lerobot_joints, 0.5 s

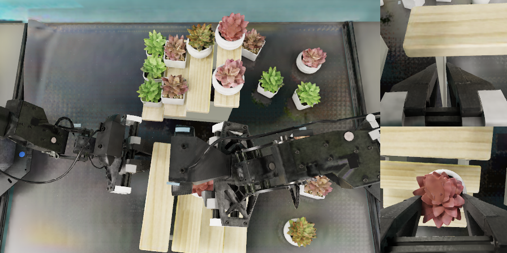R joints 14 3 2 -7 61 18, -81 -19 239, 2 40 -92, 100 -4 0, 42. L joints -4 1 59 3 -38 -1, -29 64 121, -8 -92 -39, -100 9 0, 7. Camera -166 21 811, 29 -2 -96, 1 -100 2
{"right_j1.pos": 13.5, "right_j2.pos": 3.5, "right_j3.pos": 2.4, "right_j4.pos": -7.1, "right_j5.pos": 61.2, "right_j6.pos": 17.9, "right_grip.pos": 70, "left_j1.pos": -3.5, "left_j2.pos": 0.6, "left_j3.pos": 59.5, "left_j4.pos": 3.1, "left_j5.pos": -37.7, "left_j6.pos": -1.3, "left_grip.pos": 11}

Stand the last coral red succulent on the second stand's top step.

{"right_j1.pos": 17.7, "right_j2.pos": 14.0, "right_j3.pos": -15.4, "right_j4.pos": -7.8, "right_j5.pos": 68.7, "right_j6.pos": 18.8, "right_grip.pos": 0, "left_j1.pos": -3.5, "left_j2.pos": 0.6, "left_j3.pos": 59.5, "left_j4.pos": 3.1, "left_j5.pos": -37.7, "left_j6.pos": -1.3, "left_grip.pos": 0}
